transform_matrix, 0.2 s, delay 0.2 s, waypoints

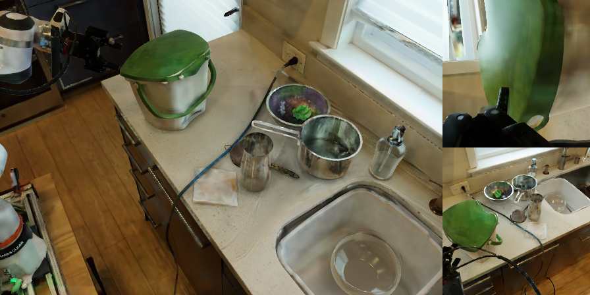R 462 278 208, 78 -55 -29, -24 17 -96, 72. Camera 236 -734 907, 33 58 -74, 87 -50 -1
matrix: -0.573 -0.240 0.784 0.462 -0.820 0.166 -0.548 0.278 0.002 -0.956 -0.292 0.208; gripper: 0.072

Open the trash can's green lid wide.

matrix: -0.615 -0.158 0.772 0.500 -0.788 0.121 -0.603 0.258 0.002 -0.980 -0.199 0.219; gripper: 0.070
